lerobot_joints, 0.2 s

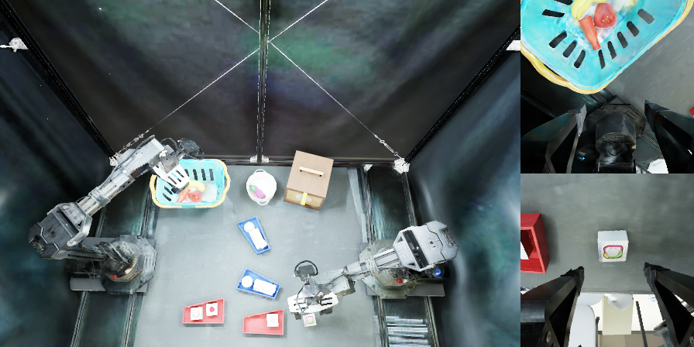R joints 17 2 33 19 53 88, -159 -176 67, -25 -5 -97, 17 -99 0, 61. L joints 47 -11 9 0 94 -3, 209 284 254, -2 2 -100, -66 -75 0, 62. Camera -222 7 1252, 43 -1 -90, 1 -100 2
{"right_j1.pos": 17.1, "right_j2.pos": 2.5, "right_j3.pos": 32.7, "right_j4.pos": 18.8, "right_j5.pos": 53.4, "right_j6.pos": 87.7, "right_grip.pos": 99, "left_j1.pos": 47.4, "left_j2.pos": -11.4, "left_j3.pos": 8.8, "left_j4.pos": 0.4, "left_j5.pos": 93.9, "left_j6.pos": -2.6, "left_grip.pos": 100}

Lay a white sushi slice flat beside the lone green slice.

{"right_j1.pos": 18.1, "right_j2.pos": 1.8, "right_j3.pos": 33.3, "right_j4.pos": 17.7, "right_j5.pos": 52.9, "right_j6.pos": 88.8, "right_grip.pos": 100, "left_j1.pos": 47.4, "left_j2.pos": -11.4, "left_j3.pos": 8.8, "left_j4.pos": 0.4, "left_j5.pos": 93.9, "left_j6.pos": -2.6, "left_grip.pos": 100}
